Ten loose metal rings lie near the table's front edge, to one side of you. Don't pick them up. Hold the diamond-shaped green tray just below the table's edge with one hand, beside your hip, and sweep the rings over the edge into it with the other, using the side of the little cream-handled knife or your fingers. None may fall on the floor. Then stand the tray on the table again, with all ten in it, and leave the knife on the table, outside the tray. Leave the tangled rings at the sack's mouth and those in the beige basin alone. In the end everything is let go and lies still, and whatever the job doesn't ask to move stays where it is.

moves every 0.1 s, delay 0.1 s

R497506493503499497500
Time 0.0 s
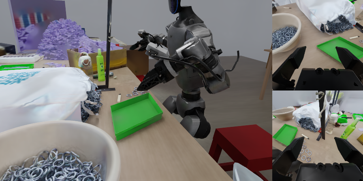C521 R497547542424529441440505580082e563540536 L505548390421558521524497597082e567546395

R494512486507497494500
R491520476511495490500
R489525471514494487500e502491506
R492519477511496490500e502490506
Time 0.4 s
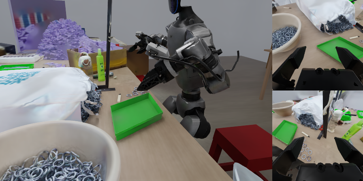C521 R495551537429539442438502578082e563540536 L505548390421558521524497597082e567546395

R492519475511495490500
R490521472510495489500
R492518477510496490500
R492520478511496490500
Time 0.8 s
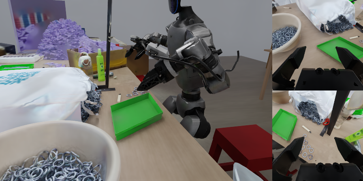C521 R492558528439556444433500574082e562537539 L505548390421558521524497597082e567546395

R490523476512496489500
R492519479510496491500
R493521479511497489500
R492523476512497488500
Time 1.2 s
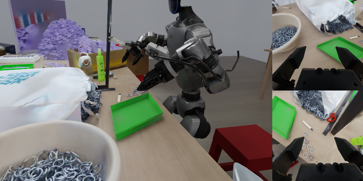C521 R488564520449569449429499570082e555536541 L505548390421558521524497597082e567546395

R493519479511496490500
R497523478511498489500
R495523475512498489500
R494522473512497489500
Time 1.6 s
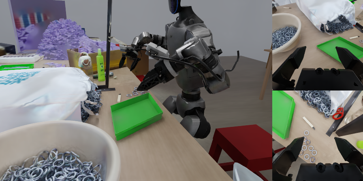C521 R485570511459580456426499567082e544536541 L505548390421558521524497597082e567546395

R498524472511498489495
R500524471511500489495
R499523466510500490500
R500517479509500493500
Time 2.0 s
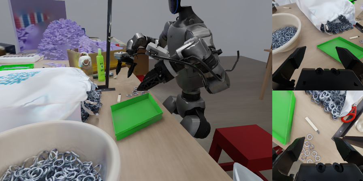C521 R483576499470588464423500564078e530539535 L505548390421558521524497597082e567546395

R501515479507501494491
R499512474506503496491
R498512463506502496495
R505509472503500495500
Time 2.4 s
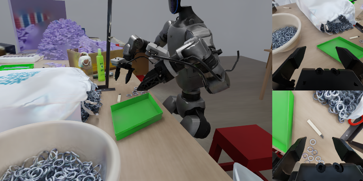C521 R481582489474593474425497566069e521543525 L505548390421558521524497597082e567546395

R508508469501501495490
R504506466501503499490
R505505455499503498494
R503502469
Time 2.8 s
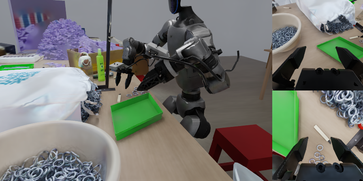C521 R484585477477594475427500568060e516544517 L505548390421558521524497597082e567546395

R502501471500502500490
R500501469501503501491
R503501462499502501495e492499477
R499500471500503501500e490493486
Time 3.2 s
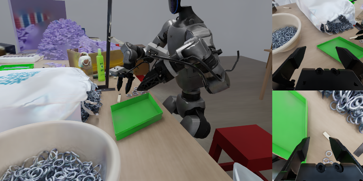C521 R485587467477594477430500571052e515547508 L505548390421558521524497597082e567546395

R500500480
R503500479499501500493
R501498482499500501493
R500497481e494494492
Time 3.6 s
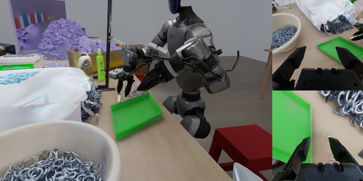C521 R485588462476595479432500574047e513546505 L505548390421558521524497597082e567546395

R499497484499500502500e493493494
R500497485
R501497485
R500496485
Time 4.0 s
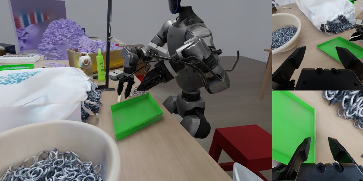C521 R485589459476595479433499574045e512545503 L505548390421558521524497597082e567546395

R499497485499500501500
R498496489
R497496492
R497495495
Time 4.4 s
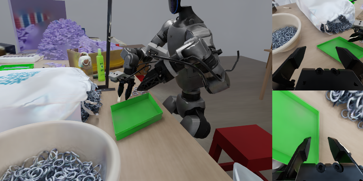C521 R486589456477595479434500575045e512545501 L505548390421558521524497597082e567546395

R497495494
R498494494
R497495494
R499496495
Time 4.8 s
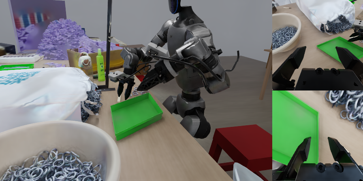C521 R486589456475595479434499575045e512545501 L505548390421558521524497597082e567546395

R499497497
R500499498
R499499499
hold
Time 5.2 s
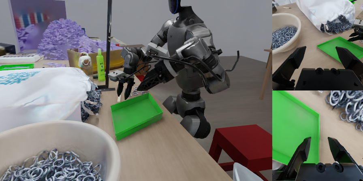C521 R485588455475594478433499575045e512545500 L505548390421558521524497597082e567546395

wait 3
R499507499
R497515497501500499500
R495522497
R493525497502501499500
R494524496502500499495
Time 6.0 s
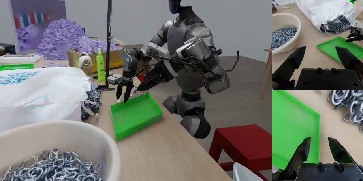C521 R484592453476595479433500574045e511544499 L505548390421558521524497597082e567546395

R493524497503501499495
R497516499502500499460 Le505496498
R498509502501501500460 Le505496498
R499502502500500500473
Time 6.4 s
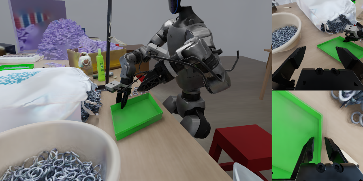C521 R483599452477595480433499574017e511543495 L505549390422559521524497597082e567546395

R499501501500500500493 L499498499
R500501501
R500501501
R500501502
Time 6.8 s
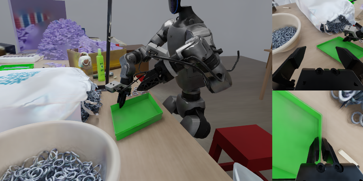C521 R483599452477595480433500574005e511543496 L505548390421558521524497597082e568546395

R499490510
R498479518
R501480529
R506486530497499498496
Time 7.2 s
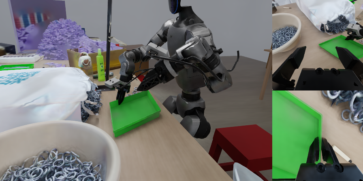C521 R481596458475595483434496575005e511543500 L505548390421558521524497597082e568546395

R507491533497498498496
R505492533497498499496 L498503506500503500500
R506493532496498499496 L495506512500506500500
R506495533496498499496 L493510518500509500500
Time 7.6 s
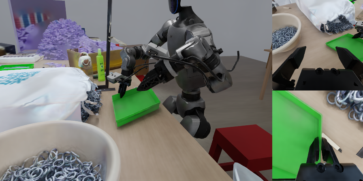C521 R483594473476596484434496575005e513543512 L505549390422558522525497597082e568546395

R503495519497498499496 L495507514500507500500
R501496519497499500496 L493509518499509500500
R502497524497499500496 L490512524499512500500
R501497538 L488515530500515500500
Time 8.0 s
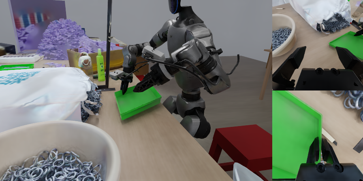C521 R484594483478596482432499574005e516540521 L503552395424558529534498594082e567547396

R500496522 L492511522500511500500
R502496520497499501496 L492511522500511500500
R504497524496499500496 L490513525500512500500
R504498539 L488515530500515500500
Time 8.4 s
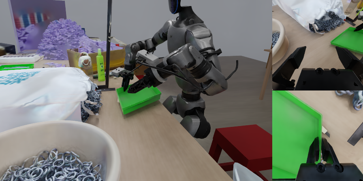C521 R485594494478596481432499573005e520536530 L500556403429559538546498589082e565549397

R502498523 L492511521500511499500e496500500
R503497521 L492512522500511499500e495500499
R506497526 L491513526500513500500
R508497540 L489516532500515500500
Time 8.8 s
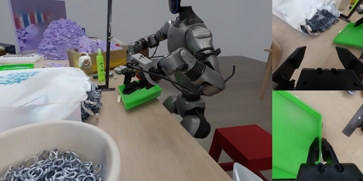C521 R488594507478596481432499573005e525530537 L496561411436560548559499580082e563550397

R503497523 L493511523501511500500
R503496521498499502496 L493512523500511500500
R507496526 L491514526500512500500
R512497540 L488517532499515500500
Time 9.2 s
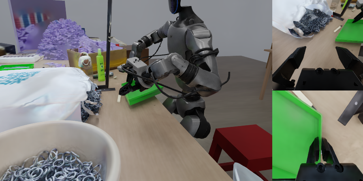C521 R491594515479596480431500573005e530525541 L494564419443559556569498572082e560550398

R505496524 L492512523500510500500
R504496522498499503496 L493514524499510500495
R510496527 L492515529500512500495
R516497538 L489518536499515501500
